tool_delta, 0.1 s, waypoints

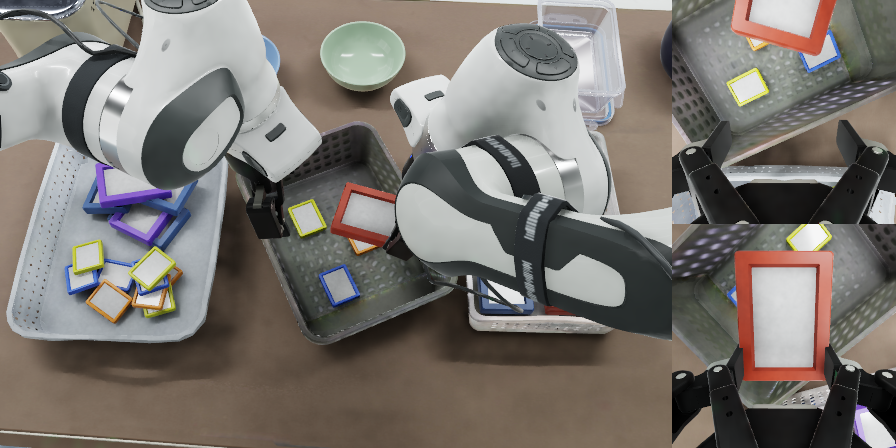R 73 734 403, -25 96 8, 29 0 96, 66. L -70 714 423, 15 99 0, -4 1 -100, 87. Camera 858, -1 88 48, 100 1 0

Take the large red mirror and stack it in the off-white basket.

R440495482488499527484 L440492496499496495501
